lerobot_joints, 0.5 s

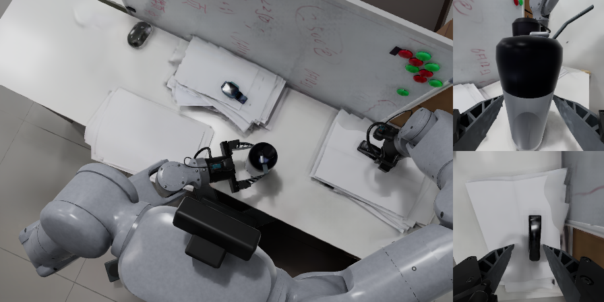R joints 17 -58 -76 -76 62 9 37, 429 -327 112, -1 -1 -100, 99 -13 -1, 50. L joints 125 -65 -66 -108 -1 -8 -17, 256 -19 115, 62 -74 -26, -77 -64 1, 81. Camera 89 -1 1148, 15 7 -99, 43 -90 0
{"right_j1.pos": 17.5, "right_j2.pos": -58.0, "right_j3.pos": -75.9, "right_j4.pos": -76.4, "right_j5.pos": 61.7, "right_j6.pos": 8.9, "right_j7.pos": 36.7, "right_grip.pos": 61, "left_j1.pos": 124.5, "left_j2.pos": -64.7, "left_j3.pos": -66.1, "left_j4.pos": -108.5, "left_j5.pos": -1.1, "left_j6.pos": -8.4, "left_j7.pos": -17.4, "left_grip.pos": 98}

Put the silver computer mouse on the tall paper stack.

{"right_j1.pos": 25.2, "right_j2.pos": -53.8, "right_j3.pos": -76.6, "right_j4.pos": -84.7, "right_j5.pos": 58.7, "right_j6.pos": 12.3, "right_j7.pos": 37.1, "right_grip.pos": 62, "left_j1.pos": 136.5, "left_j2.pos": -55.8, "left_j3.pos": -74.2, "left_j4.pos": -113.2, "left_j5.pos": -6.0, "left_j6.pos": -15.3, "left_j7.pos": -17.7, "left_grip.pos": 100}
